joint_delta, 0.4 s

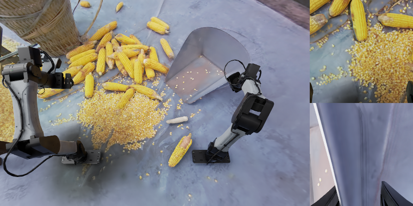R joints -26 102 70 -23 -16 39, 428 -506 131, 63 1 -77, -67 -50 -55, 40. L joints 12 78 99 -85 6 11, 278 392 322, 46 0 -89, 0 -100 0, 98. Camera -166 -32 972, 46 -1 -89, 0 -100 1

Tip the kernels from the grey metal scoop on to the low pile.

R520533515527516508460
